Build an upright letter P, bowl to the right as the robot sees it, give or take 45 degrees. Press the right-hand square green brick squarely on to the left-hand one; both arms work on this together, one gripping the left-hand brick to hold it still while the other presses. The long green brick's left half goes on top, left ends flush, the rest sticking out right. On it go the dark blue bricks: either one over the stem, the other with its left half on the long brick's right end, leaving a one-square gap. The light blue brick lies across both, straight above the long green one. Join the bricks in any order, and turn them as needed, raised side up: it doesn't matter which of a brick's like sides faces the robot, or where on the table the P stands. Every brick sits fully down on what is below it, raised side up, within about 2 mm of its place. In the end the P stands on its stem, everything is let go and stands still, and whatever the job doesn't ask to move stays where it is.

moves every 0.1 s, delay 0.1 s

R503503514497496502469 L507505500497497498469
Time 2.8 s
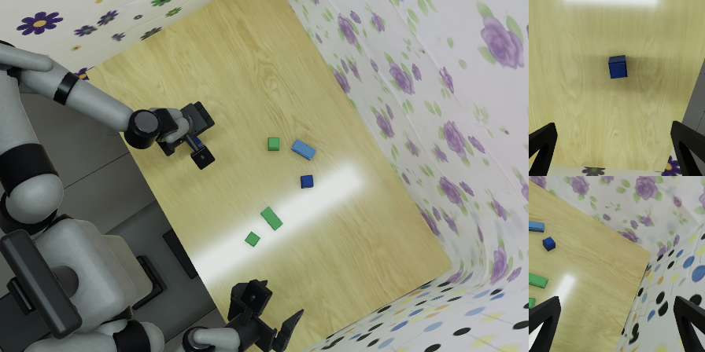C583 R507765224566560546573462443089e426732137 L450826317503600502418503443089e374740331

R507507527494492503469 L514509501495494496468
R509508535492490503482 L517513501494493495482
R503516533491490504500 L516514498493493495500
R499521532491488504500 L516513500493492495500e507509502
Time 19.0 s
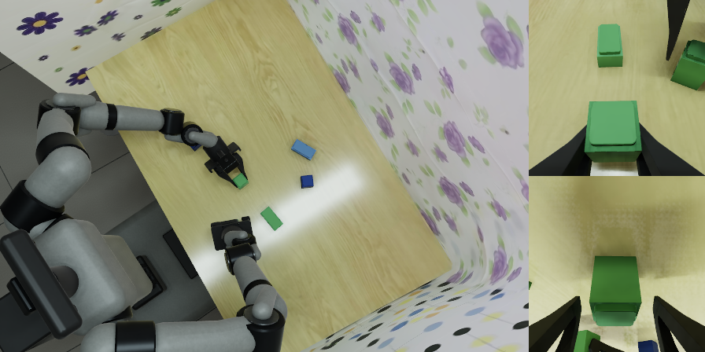C583 R474872265493592537402499482057e494749210 L481870291554546429421499439031e382796320

R501506494
R503502499
R503501500
R503501500
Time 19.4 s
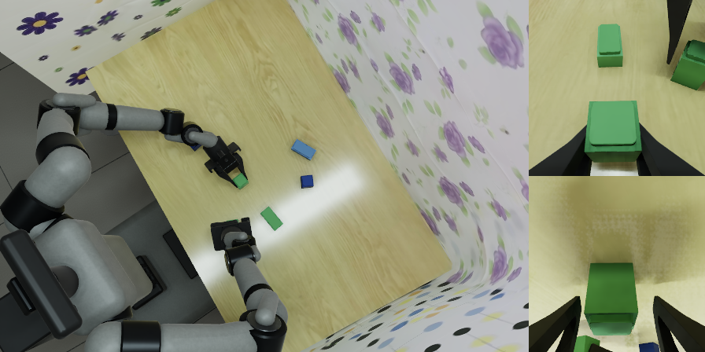C583 R474873264492592537401498484057e495752208 L481870291554546429421499439031e382796320

R503501500
R503501500
hold
hold
hold
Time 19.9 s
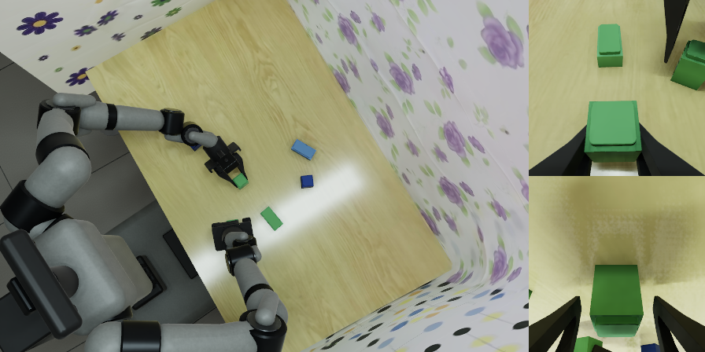C583 R475874263493593537401499484057e495752208 L481870291554546429421499439031e382796320

hold
R501500499500500500462 L495500488500502500490
R501500498500500500462 L491500476500503500490
R500499499500500500477 L489505469500504500490
R500499500500500500488e502506488 L489511474500502500490
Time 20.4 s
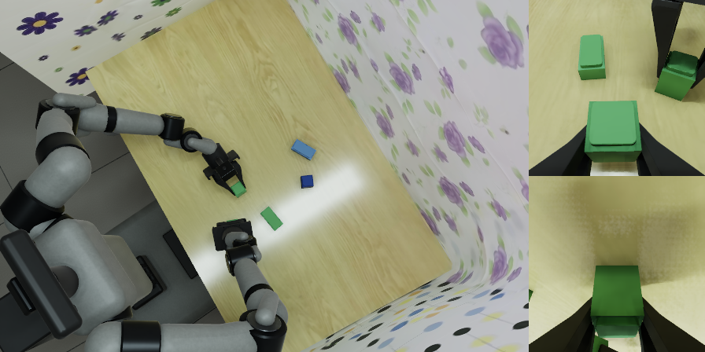C583 R475874263493593537401499483031e495752208 L480869284551545427418500443031e382796320

R500499500500500500488e502507486 L492515484
R499501497500501501488 L497514494
R496497496 L502509500
R498492499 L503504502
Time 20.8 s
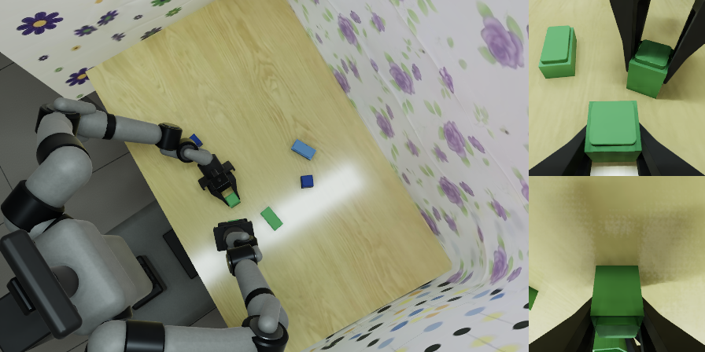C583 R476874263494593537401500483031e495753205 L476874278548546426416499445031e381798318

R499481508500494501490 L502503501
R504472517500488500490 L502503502
R504472523500484499490 L501502502
R500476528501483499490 L501502502
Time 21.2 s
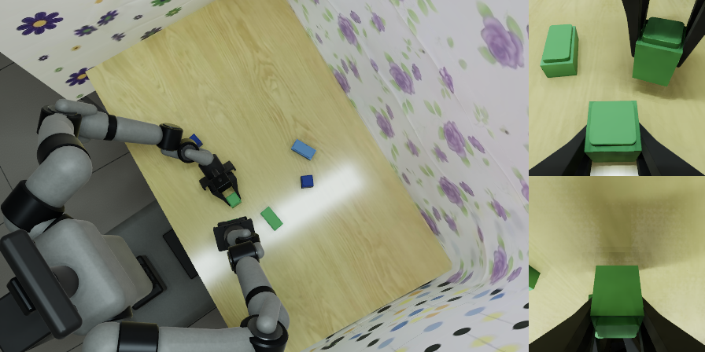C583 R476869263490593535403498477031e495749206 L476875278549546426417499445031e382799317

R499481528501484500490 L501502502
R503483526500485499490 L501502502
R503488517500491499490 L500502501
R501489516501493499490 L500502501
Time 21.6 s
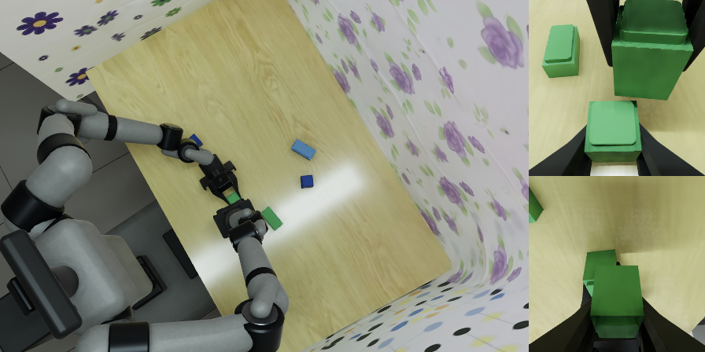C583 R475861274482593532411499455031e494744214 L477875278549545426417500445031e382799317

R501490515500493500490 L500502501
R504490515500493499490e494491517
R502490516501494499490e493490517
R500491513501495500490
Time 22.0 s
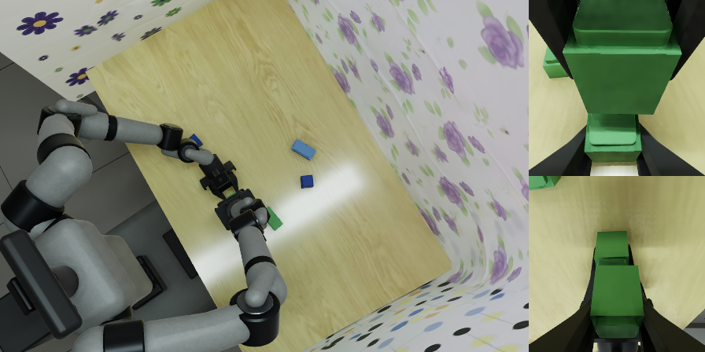C583 R476858278481593530415499447031e492742219 L477875278550545426417500444031e382799317

R499493510501496501490
R500497506
R500501505
R499503504e498501506
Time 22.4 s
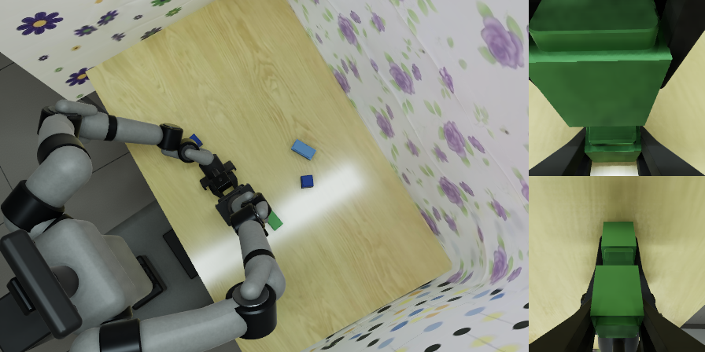C583 R476857281480593529417499444031e491741222 L477875278550545426417500444031e382799317

R497504503e498502506
R497503503
R500499506
R500498505
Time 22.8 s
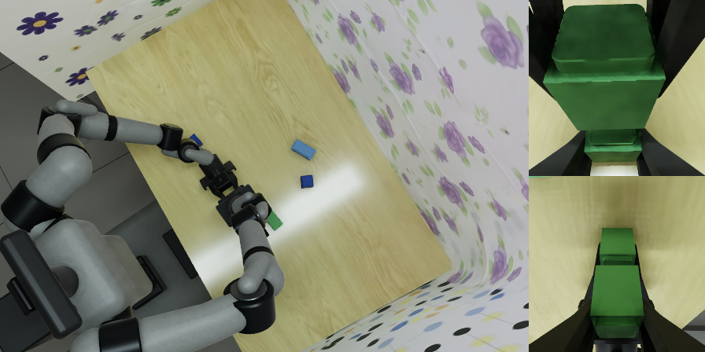C583 R476859280479594528418499443031e491741224 L477875278550545426417500444031e382799317

R498498504
R498498504
R498499503
R499499501
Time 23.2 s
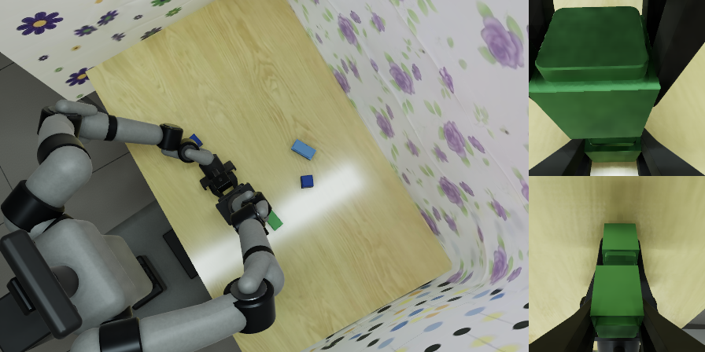C583 R476859281479593529418499443031e491742224 L477875278550545426417500444031e382799317

hold
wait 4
R499502499
R498503498
R498504498
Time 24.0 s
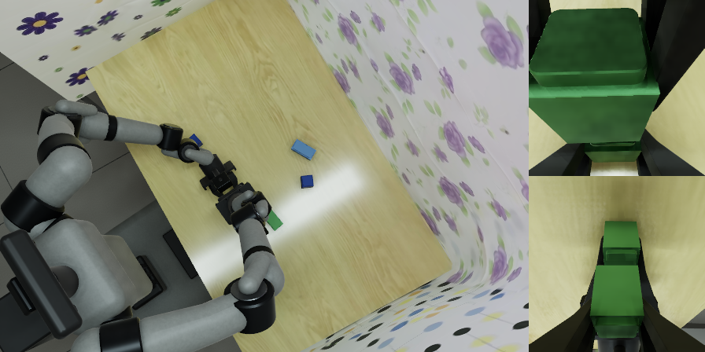C583 R476859282479593530418499443031e491742224 L477875278550545426417500444031e382799317

R499505498
R500505499
R500504500
R502503500
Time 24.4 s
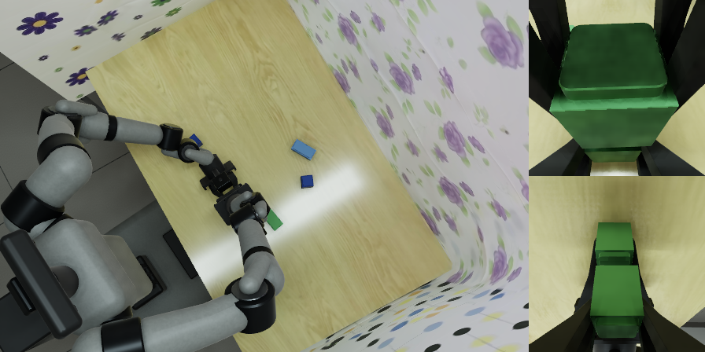C583 R474860281478593529418498443031e491743223 L477875278550545426417500444031e382799317

R503503500
R502502500
R501502500
hold
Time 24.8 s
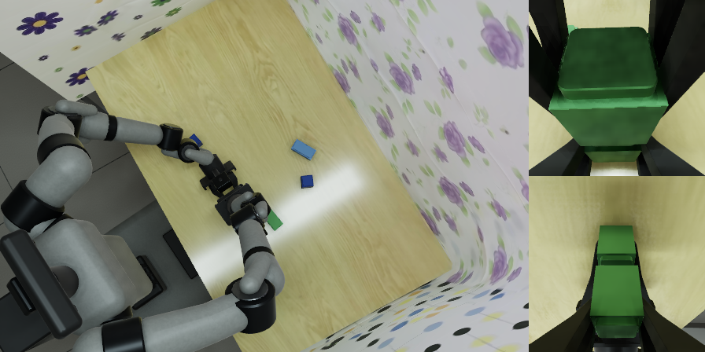C583 R475861281478593529418499443031e491743223 L477875278550545426417500444031e382799317

hold
hold
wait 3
R500502500
R500503501
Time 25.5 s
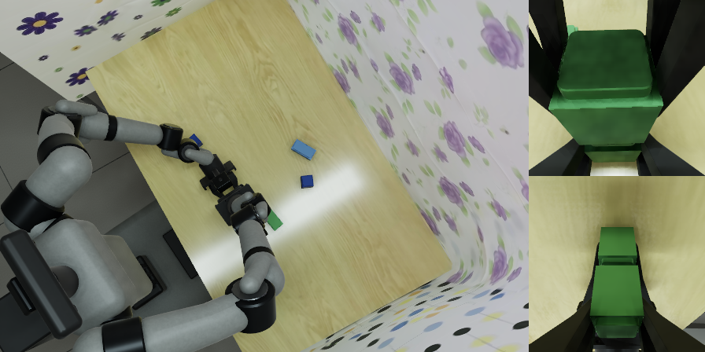C583 R475861281479593530418499443031e491744223 L477875278550545426417500444031e382799317

R500503500
R499503500
R499503500
R500503500
R499503500
R499503499
R499504499
R499504499
R499505499
R499505499
R499507497
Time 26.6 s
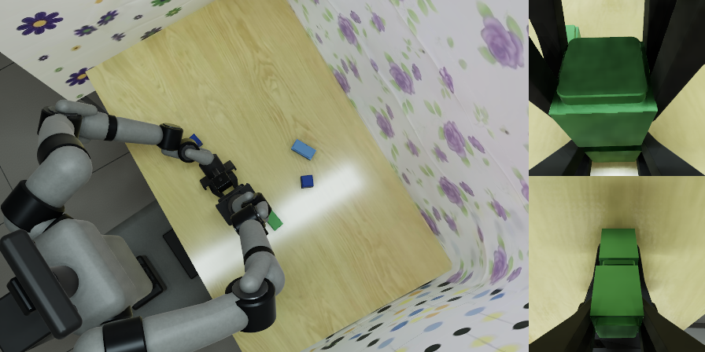C583 R476862281478593530418499443031e491744224 L477875278550545426417500444031e382799317

R499510495498500499490
R499512493
R498513492497501499490
R498513492
R498513492
R498513492
R498513492
R499510495499501499490
R499507499
R499508498
R498508498
R498508498
R499508498
R499508498
R499508498
R499508498
R499508498
R499504498
R499501499500501500490
R499493499
R499485499
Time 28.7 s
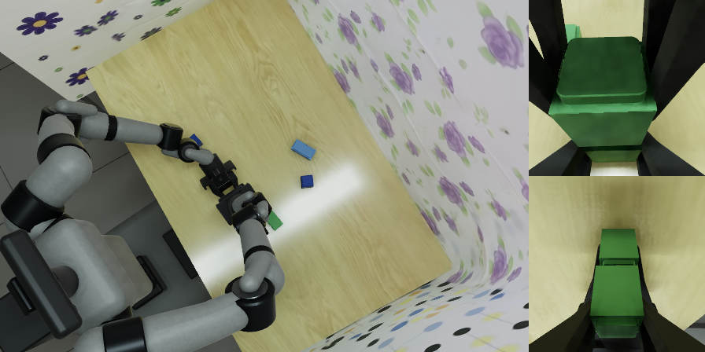C583 R476862281478593530418499443031e491744224 L477875279550545426417500444031e382799317

R499490499
R503499499
R503504499
R501505499
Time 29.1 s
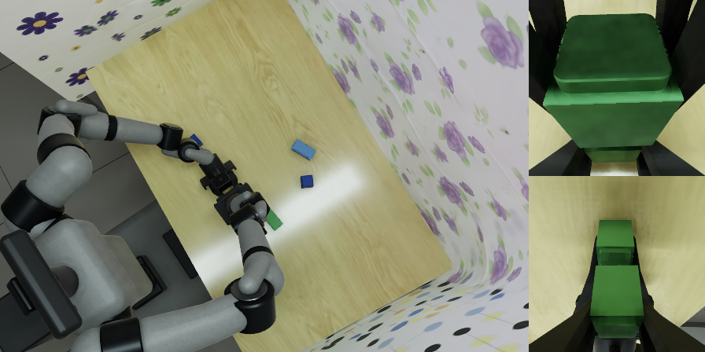C583 R475860281478593530418500443031e491742223 L477875279550545426417500444031e382799317

R500504499
R500502499
R501501500
R501501500
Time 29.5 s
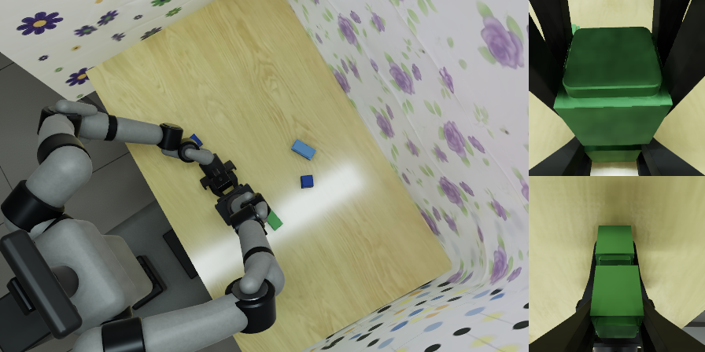C583 R475861281478593530418499443031e491743223 L477875279550545426417500444031e382799317

hold
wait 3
R501502500
R501504500
R501504500
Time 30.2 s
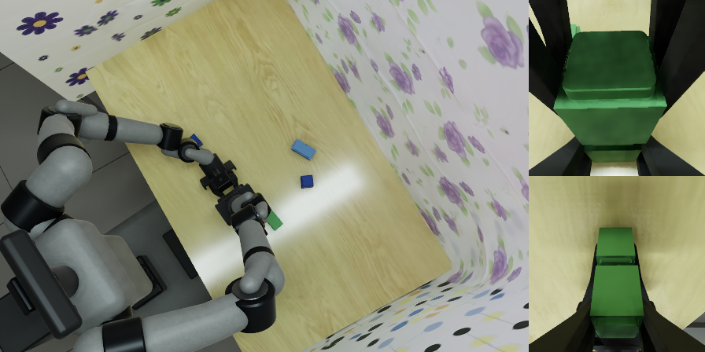C583 R475862281478593530417499444031e491744224 L477875279550545426417500444031e382799317

R500503500
hold
R500502500
hold
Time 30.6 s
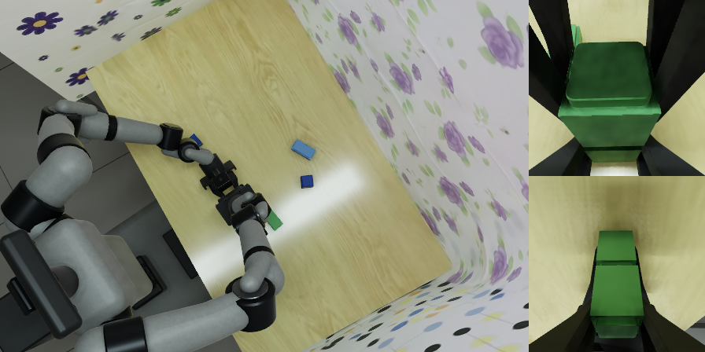C583 R475863281478593530417499444031e491745224 L477875279550545426417500444031e382799317

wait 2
R500501500
hold
R500502500
R500504498499500500490
R500506496
R500507494
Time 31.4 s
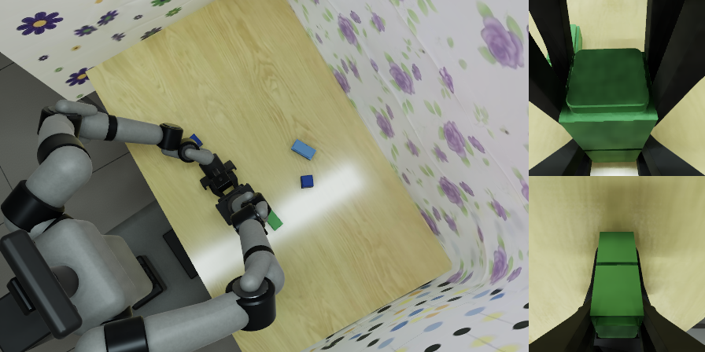C583 R475863281479593530418499443031e491745224 L477875279550545426417500444031e382799317

R499508492498500500490
R499506492
R500506492
R500506492
R500506492
R500503496
R500500499500500500490
hold
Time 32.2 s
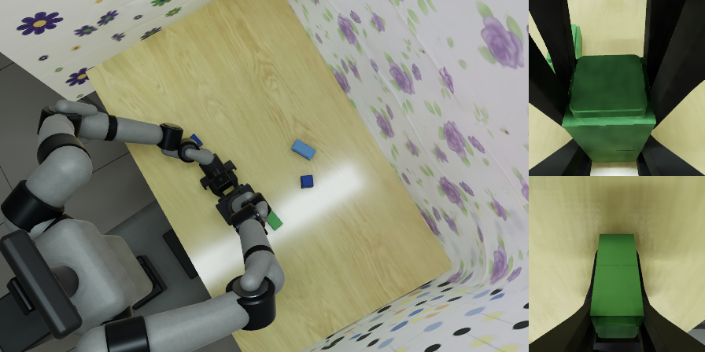C583 R475864281479593530418499443031e491746224 L477875279550545426417500444031e382799317

hold
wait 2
R501501499500500500525 L500500500500500500540
R501500499500500500525 L500500500500500500540
R500500499500500500518 L500499499500500500540
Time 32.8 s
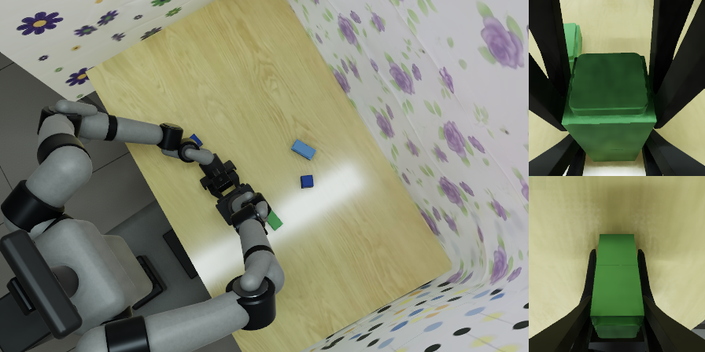C583 R475864281479593530418499443038e491746224 L477875279550546426417500444041e382799317

L500498499500500500520
R500494499 L497496504500500500508
R500488499 L496492509
R500476501 L489488518
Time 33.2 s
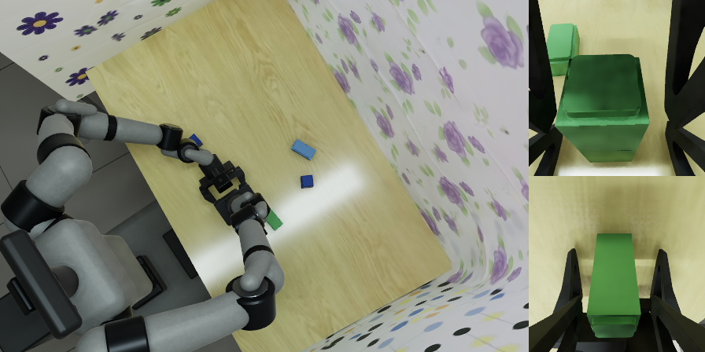C583 R474863281478593529418499443055e491745224 L476875279549546426417499444081e381798318

R504467501 L485483525
R512465495498507499500 L494485529505504502500
R519467490497513498500 L504492530509508505500
R519476490498512498500 L511492524508507504500
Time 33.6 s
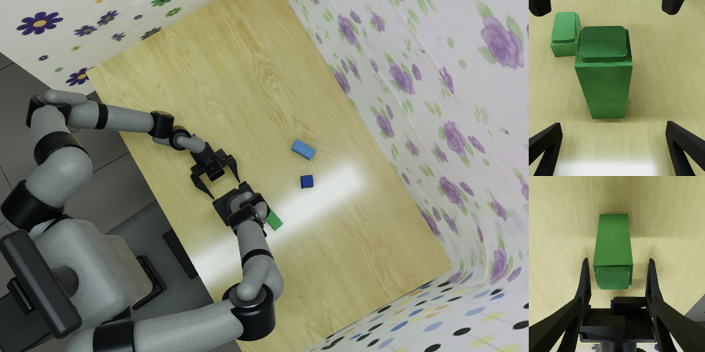C583 R475854280479593529416499445055e490737222 L471872286547549426416498445081e378793321

R520478490498514498500 L512493522510508504500
R521476488498517498500 L512495523512511506500
R523474486497519498500e500483472 L515493524513512506500
R525475486497520498500e499486472 L518491522514512505500
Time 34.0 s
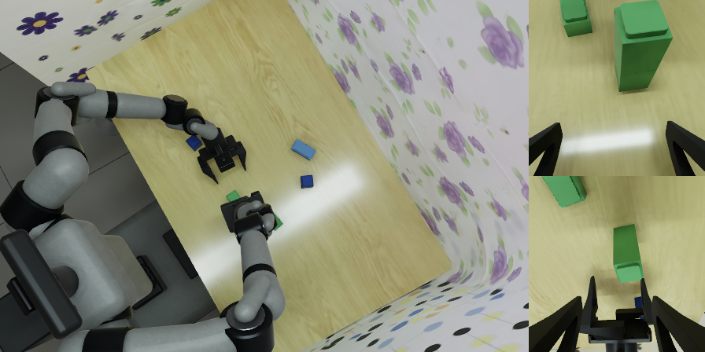C583 R484844274489595528406499467055e490728213 L475870297531564430409499458081e385788325

R522478487497520499500 L517492519514512504500
R521479486497519499500 L516493517514512504500
R519478489497518500500 L516494516514511504500
R519478489497518500500 L518493515514511504500
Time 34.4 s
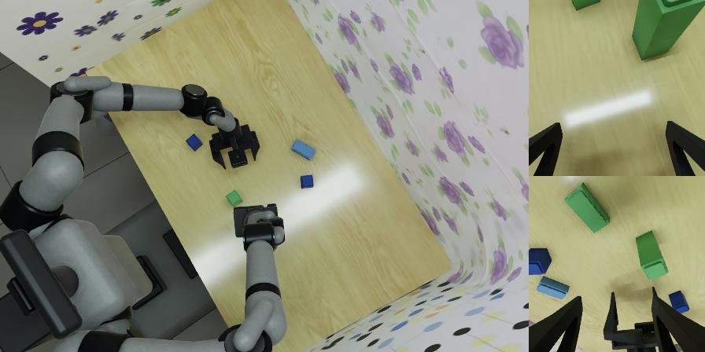C583 R492836268497597525400499494055e489723204 L481869305516579441403500474081e394785326

R520480489497519500500 L518493513514512503500
R519480489497519500500 L518493512515512502500
R518480489497519500500 L519493511515512501500
R520480489497519500500 L519493510514511501500
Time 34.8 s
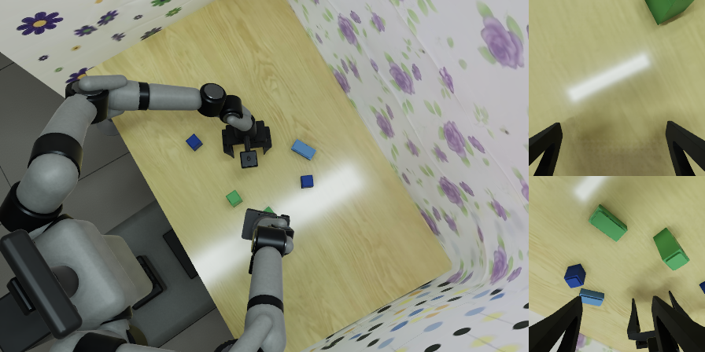C583 R498829263502598520402498521055e487718199 L487867311504591458401500490081e403782326

R521480489497519500500 L520493509514511501500
R521480490498519500500 L520494508515512500500
R519480489498519501500 L521493507515512499500
R520479488497519501500 L521493506515512499500
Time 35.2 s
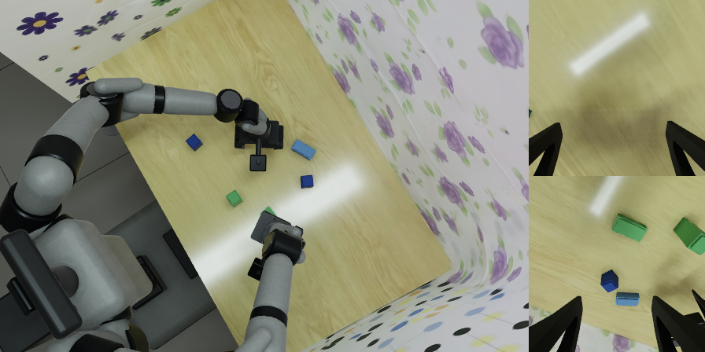C583 R506823258505599513412498547055e484715196 L494866316499598479400500505081e412779324

R520479489498518501500 L522493505515512499500
R520479490498518501500 L523494503514512498500
R520479488498519502500 L524493502514512497500
R520478488499519502500 L524494502514512496500
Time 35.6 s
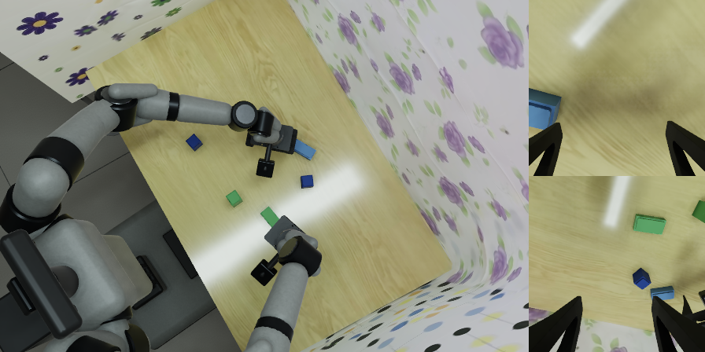C583 R513816252506600507428499569055e482712193 L502865318499600500402499521081e420777320

R521477488499519502500 L527494500514512495500
R522477487498518502500 L528494498513512494500
R522478486499517502500 L529495495512512494500
R520479488500516502500 L526496495511510494500
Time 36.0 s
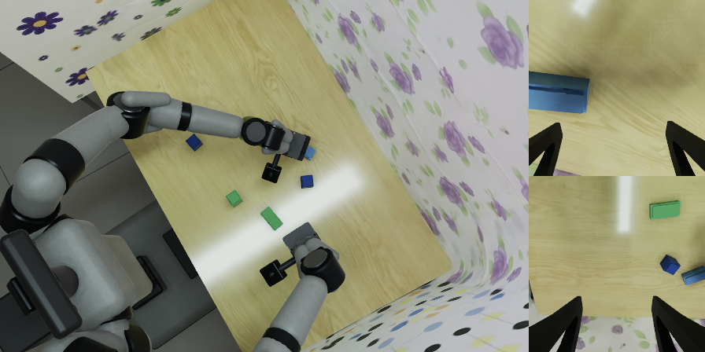C583 R522808247504600503449499586055e481710192 L512864319507598520407499537081e426776316

R515484490500512502500 L520496495508508495500
R511487492500508502500 L516498496506506496500
R509489493500506502500 L514499499505504497500
R509489494500506501500 L512500496504504498500
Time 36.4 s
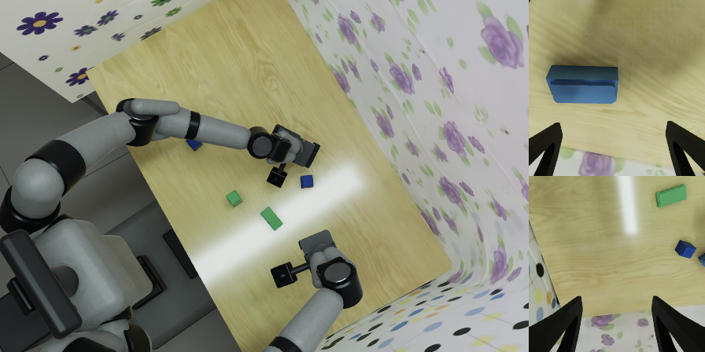C583 R528802242501600502463499593055e480710191 L519864318514594530411499546081e430776313

R507491496500505500500 L511500495503504498500
R505492497500504500500 L509500496502503498500
R505493497500503501500 L507500498502502498500
R504494497 L506500497501502498500
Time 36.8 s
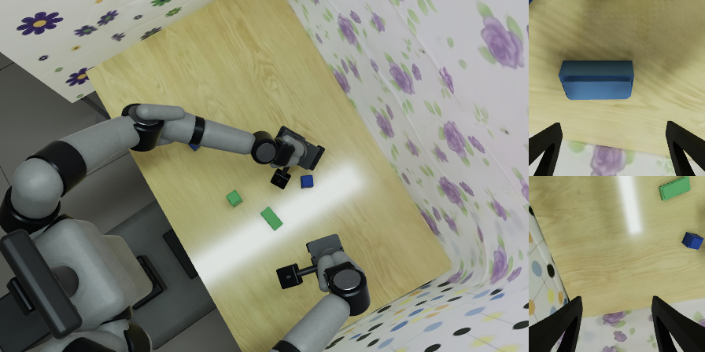C583 R530800240500600501470499595055e480710191 L522864317518592534413499549081e433776310

R503495498501502500500 L506500497501502498500
R502495499501503501500 L506499498
R504494499500503501500 L505500498502502499500
R503495499 L505500497
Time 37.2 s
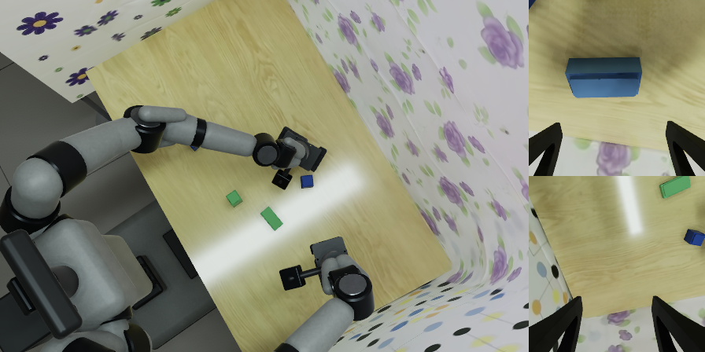C583 R532798239500600501473499596055e480710191 L524864317520591535414499551081e434776309

R500497501 L503500497
R499498502 L502499498
R499499502
R499498502
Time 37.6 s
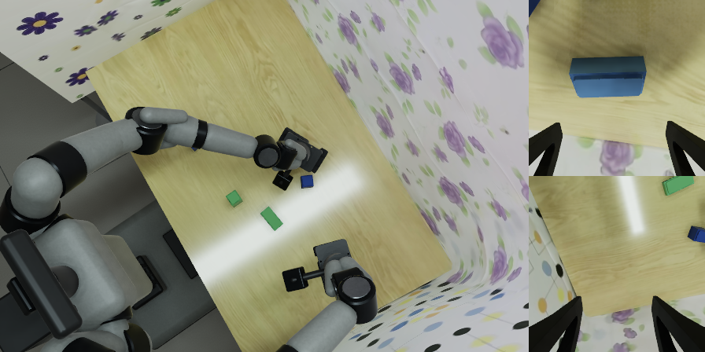C583 R533798238499600500474500597055e480710191 L524864316521591536415499552081e434777308

R499498502
R499499501
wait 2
L500508500
L501516499
L500520498500499500500
L501516495
L502511496
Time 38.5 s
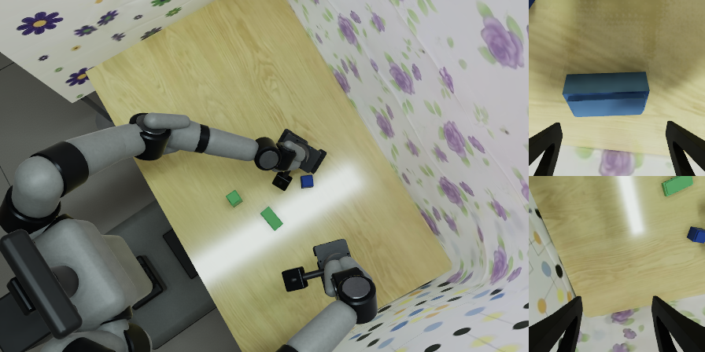C583 R533797238499600500474499597055e480710191 L524870317521591537415498552081e436778306

L502505497
L501505498
L501506499
L500507498499499500500
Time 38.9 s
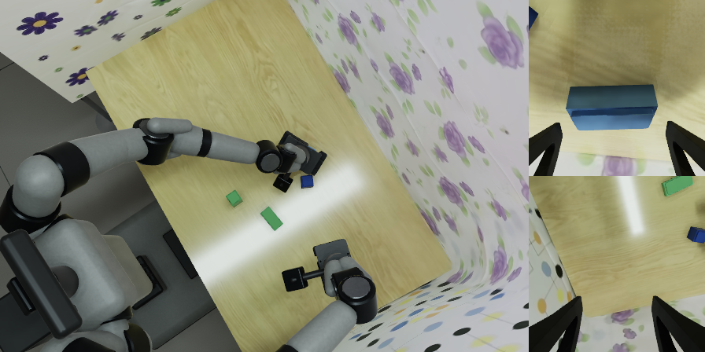C583 R533797238499600500474499597055e480710191 L525872316521590537414499552081e437780303

L500506498
L501506498
L501506499
L500505497
